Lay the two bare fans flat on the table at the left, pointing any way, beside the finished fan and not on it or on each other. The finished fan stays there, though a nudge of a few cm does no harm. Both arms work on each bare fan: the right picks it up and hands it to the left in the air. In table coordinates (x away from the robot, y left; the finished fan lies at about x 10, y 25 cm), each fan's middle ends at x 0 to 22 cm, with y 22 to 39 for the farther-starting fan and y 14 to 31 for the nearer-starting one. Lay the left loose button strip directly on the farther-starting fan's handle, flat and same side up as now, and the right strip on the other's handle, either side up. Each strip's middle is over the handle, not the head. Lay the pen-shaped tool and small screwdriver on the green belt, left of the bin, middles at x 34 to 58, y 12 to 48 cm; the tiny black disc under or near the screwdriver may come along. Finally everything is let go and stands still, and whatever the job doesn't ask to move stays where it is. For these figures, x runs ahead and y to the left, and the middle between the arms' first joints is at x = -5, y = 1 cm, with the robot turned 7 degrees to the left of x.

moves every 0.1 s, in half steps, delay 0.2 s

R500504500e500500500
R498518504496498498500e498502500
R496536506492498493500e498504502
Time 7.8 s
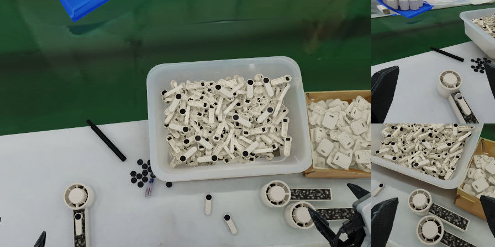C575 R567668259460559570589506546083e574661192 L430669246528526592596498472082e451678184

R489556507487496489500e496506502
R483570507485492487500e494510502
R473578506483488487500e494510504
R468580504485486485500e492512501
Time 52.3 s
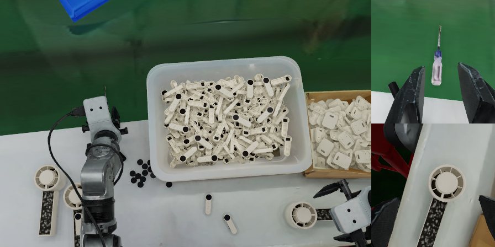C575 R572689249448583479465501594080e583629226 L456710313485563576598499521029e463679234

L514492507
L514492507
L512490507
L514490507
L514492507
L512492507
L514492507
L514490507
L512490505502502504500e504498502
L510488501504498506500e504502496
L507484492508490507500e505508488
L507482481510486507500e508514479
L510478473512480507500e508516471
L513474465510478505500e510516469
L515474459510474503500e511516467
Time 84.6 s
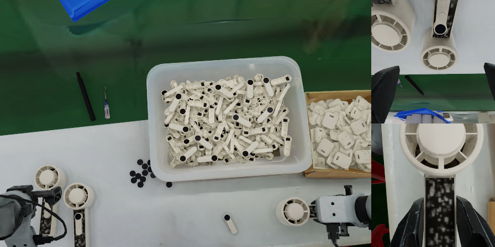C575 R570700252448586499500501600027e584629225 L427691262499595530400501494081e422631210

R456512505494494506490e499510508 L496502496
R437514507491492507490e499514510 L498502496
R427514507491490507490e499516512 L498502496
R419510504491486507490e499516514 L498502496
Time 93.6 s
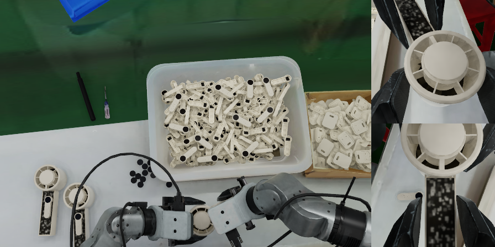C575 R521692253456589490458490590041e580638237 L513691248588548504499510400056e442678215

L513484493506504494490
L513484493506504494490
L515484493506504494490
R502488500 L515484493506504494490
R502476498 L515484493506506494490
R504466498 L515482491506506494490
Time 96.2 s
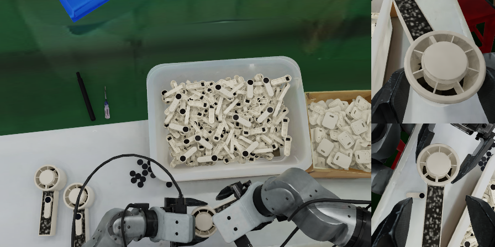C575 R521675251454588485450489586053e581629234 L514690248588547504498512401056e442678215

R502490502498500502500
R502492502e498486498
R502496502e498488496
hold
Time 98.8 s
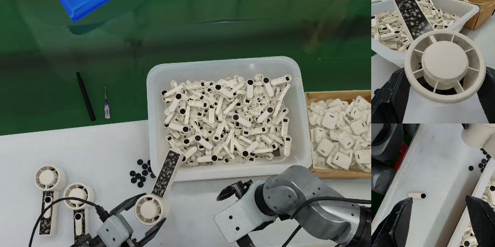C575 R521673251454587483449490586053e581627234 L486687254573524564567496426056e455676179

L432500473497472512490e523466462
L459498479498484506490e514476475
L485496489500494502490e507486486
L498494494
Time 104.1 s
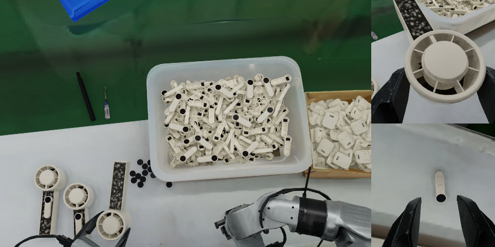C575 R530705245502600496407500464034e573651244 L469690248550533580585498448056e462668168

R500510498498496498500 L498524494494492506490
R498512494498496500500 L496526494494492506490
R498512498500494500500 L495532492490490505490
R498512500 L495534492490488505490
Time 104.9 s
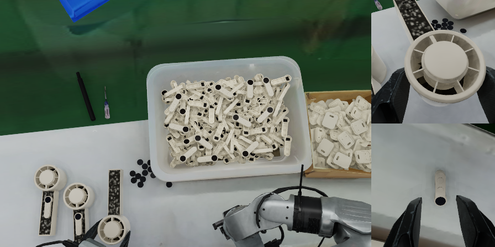C575 R529708246502600497409501458033e571651245 L467699245538544581591497459056e467667166

R498514496 L497536490488488505490
R498508500500496502500 L501524492492492505490e502496496
R498516500 L502522496496498504490e496498500
R500522498 L504520498
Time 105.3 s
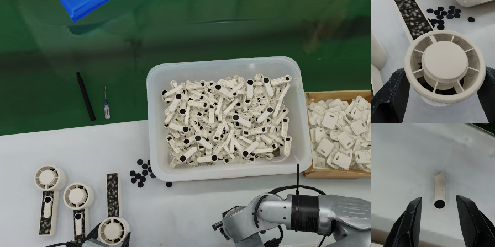C575 R529710246502600498411501455033e571650246 L466704244532550581594498465056e469667166

R502524498 L504518502
R502520498 L504514502
R502512498500500500467 L504508502502500502526
R500508498498500500467 L504502502502500502526
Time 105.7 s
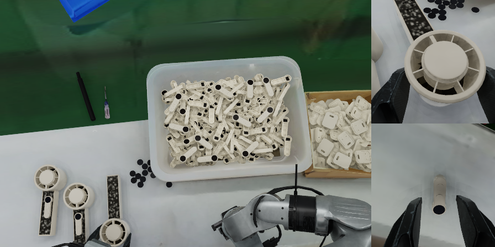C575 R529713246501600498411500455033e570651246 L466707243531551580594498466056e468667166

R500504498498500500481 L504502502500500500518
R498504496498500500489 L502504500
R498502496498502500489 L502504500
R498502496498502500489 L502504498
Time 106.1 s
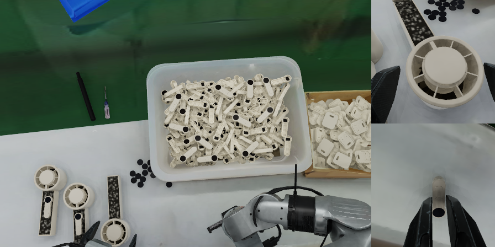C575 R529714246501600498411500454012e570652246 L466708244530550581594498466080e468667166

R500502496 L502504498
R496498496 L500494494
R494492496 L499484492
R492490495 L499476492
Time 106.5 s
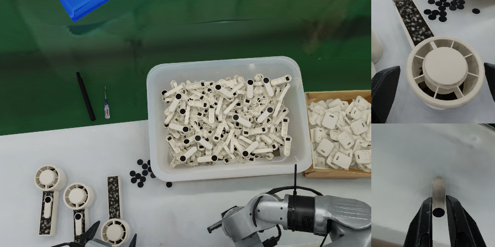C575 R529714246502600498411501454012e570652246 L466708244530550581594498466080e468667166

R490488497 L501474492
R490488497 L501476492
R490488499 L501478492
R492488499 L500482494
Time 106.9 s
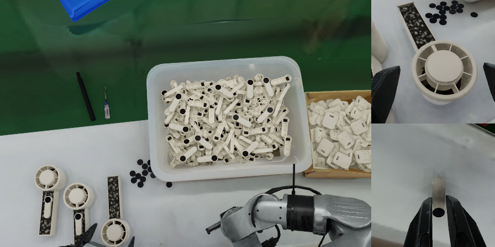C575 R528713245502600497411500454012e570652247 L465704243530551581594499466080e469665164

R494492500 L500488496
R494492500500498502490e495488512 L500490498500502500500
R494492500500496500490e493486514 L500490498502504498500
R496494496496496500490 L500488498
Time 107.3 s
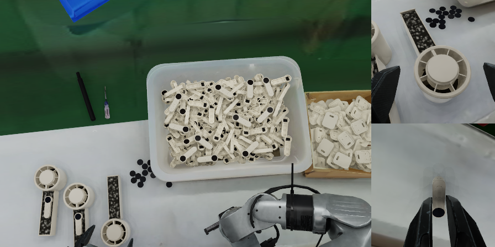C575 R527711245502600497411500454012e569651247 L465701242530550581594499466080e469663163

R497498490494496500490 L502488498504504498500
R496496494496496500490 L502488496
R496496496498494500490 L502488498504504498500
R496496498 L500490498
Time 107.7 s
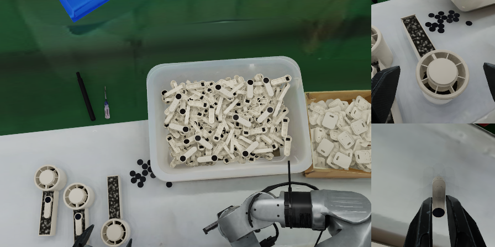C575 R527710246502600497412500452012e568649249 L465699242532548582593499464080e468663163

R496494498496494500490 L500488498504504498500
R496494498496494500490 L500490498
R498496496496494500490 L500488498504504498500e486490495
R498496496 L500490498e486490495
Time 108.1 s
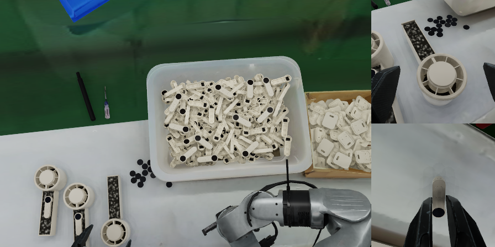C575 R526709245502600497414500449012e568649250 L465697242533546582593499463080e468662163

R498496498498496498490e493486512 L500490498504502498500
R498494498498494498490e491486513 L498492500504500498500
R498496496 L498492498
R497500492
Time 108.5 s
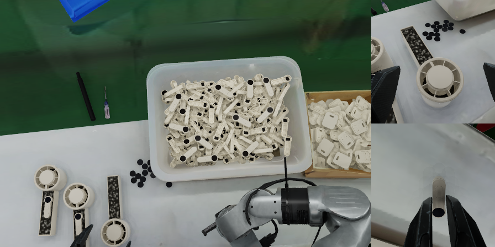C575 R526708246503600497416501446012e567648251 L465695242536543583592499460080e466661162

R496500496
R496500498 L502504498
L502504498
L500504498
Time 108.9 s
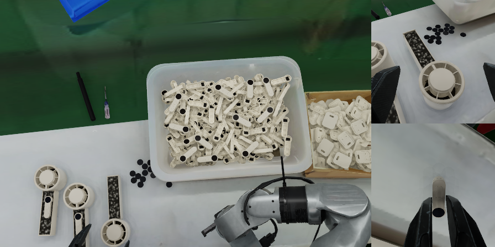C575 R526708245504600496417501445012e566647252 L464694242536542583592499461080e466661162

L500504498
L500504498
L500504498
L500504498
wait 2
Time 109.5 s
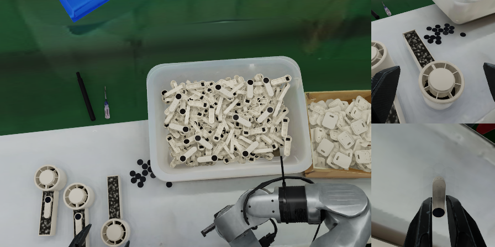C575 R526708245504600495417501445012e566647252 L465694242536542583592499461080e466661162

L479502506502494504500e496506504
L426502525509476513500e487518511
L357492541518452523500e476534522
L306472548528434528500e470542532
L299456535530432526500e472538532
L342458516525446518500e478526524
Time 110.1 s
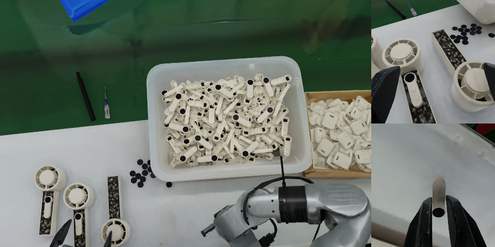C575 R526708245504600495417500445012e566647252 L450694247519539590597509476080e463664165

L410472501513468509500e489512511
L462484497506486504500
L486490499504496502500
L492492501
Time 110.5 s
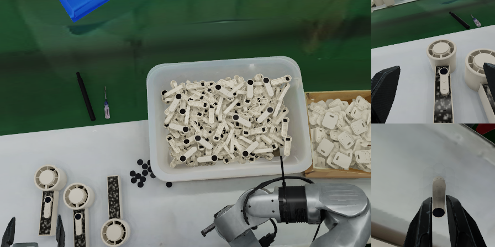C575 R526708245504600495417500445012e566647252 L428689250490529595598519504080e460669168

L492492501
L494492502
L494492502
L494492502
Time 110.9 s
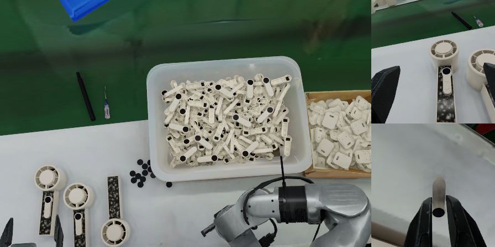C575 R526708245504600495417500445012e566647252 L427689250490528595598519505080e460669168

L494492502
L494492502
L494492502
L494492502
L494492502
L494494502
L496496500
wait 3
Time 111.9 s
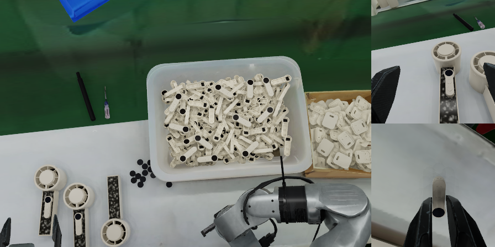C575 R526708245504600495417500445012e565647252 L427688250489527596598519506080e460669169

R496500502e498500502
R481500513500504502490e487502509
R460498525502510502490e470504520
R439496538502516504490e452504528
R418490546502522504490e435500535
R404486549500526502490e419496536
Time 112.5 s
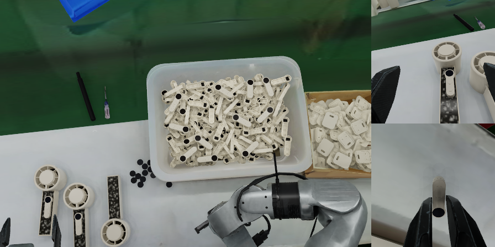C575 R520708247502600495416499446012e562647255 L426688250489527596598520506080e460669169

R392480546500528502490e405492533
R387474540500530500490e398486526
R383468529500532500490e393480516
R385464515498532500490e391476506
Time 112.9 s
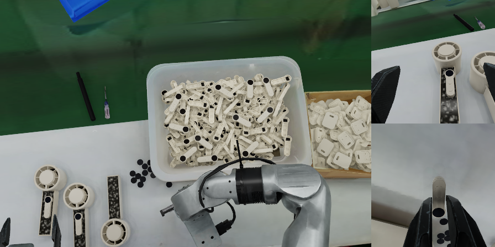C575 R502705254499600496410497456012e547647261 L426688250489527596598520506080e460669169

R391464504496532498490e396474494
R402466495496528496490e403474485
R417470488496526496490e415476480
R433474485498524498490e434478477
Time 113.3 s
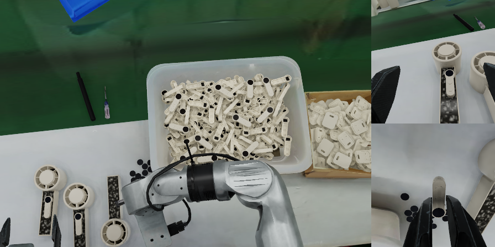C575 R482699255499600495405498470012e528643262 L427688250489527596598520506080e460669169

R449480486498520498490e451484480
R469486492500514498490e469490486
R486492501500508500490e486496493
R496494506
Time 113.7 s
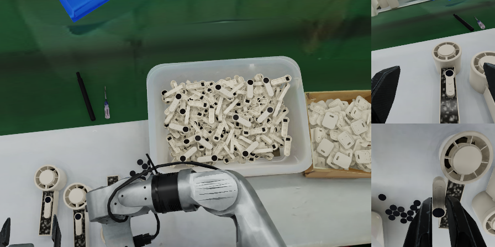C575 R471696252500600494402499479012e516639258 L427688250489527596598520506080e460669169

R496494506
R496494506
R496494506
R496494504
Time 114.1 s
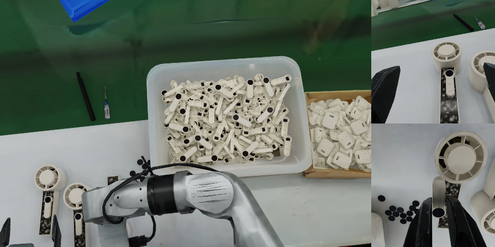C575 R470695251501600494402500482012e514639257 L427688250489527596598520506080e460669169

R496494504
R496494504
R496494504
R496494504
R496494504
R498496504
R498496504
R498496504
R498496504
R491504511502504500490
R485510517502508500490
R482516523504508500490
R482520527504508500490
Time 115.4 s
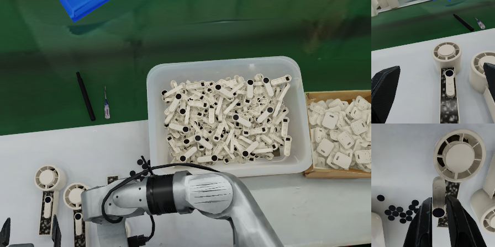C575 R469696252501600494401500484012e514639257 L427688250489527596598520506080e460669169

R482522527504508500490
R484524527504510500490
R486524529506510500490
R490520525506508500490
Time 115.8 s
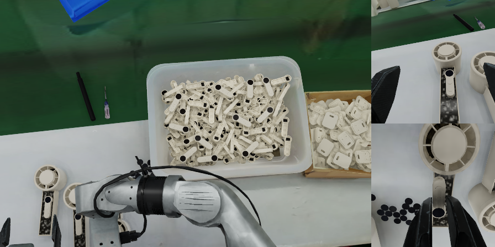C575 R465699255501600495401501488012e510641254 L427688250489527596598520506080e460669169

R497520518
R501522512
R504520506
R504518506
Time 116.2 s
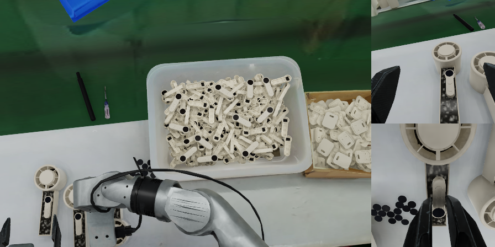C575 R463702258500600497400500492012e507643251 L427688250489527596598520506080e460669169

R504510506502500500522
R504506506502500498522
R504504504500500498517
R504504504
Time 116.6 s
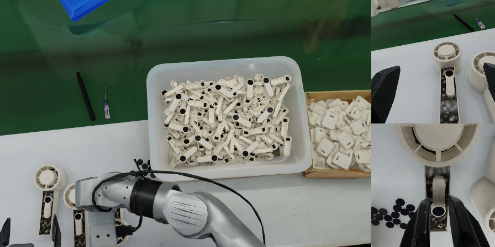C575 R463704258500600497400500492023e506644250 L427688250489527596598520506080e460669169

R504502504
R504502502
hold
R502490502
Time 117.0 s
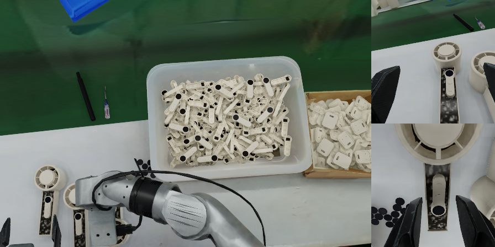C575 R463704258500600497400500492032e506644249 L427688250489527596598520506080e460669169

R502478502
R502474502
R502472500498502500500
R502470498496504500500e503472510
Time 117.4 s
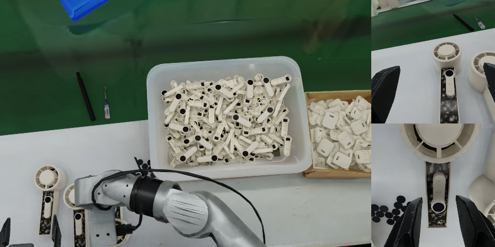C575 R463703258500600497400500491032e506644250 L427688250489527596598520506080e460669169

R502466500494506500500e503470508
R504468498492506497500
R504480498492504499500
R502488502
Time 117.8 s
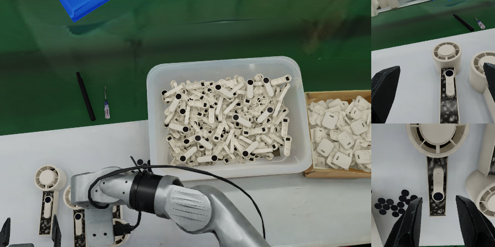C575 R463697258500600495400500493032e507639252 L427688250489527596598520506080e460669169

R502494504
R500496502
R500496504
R500496504
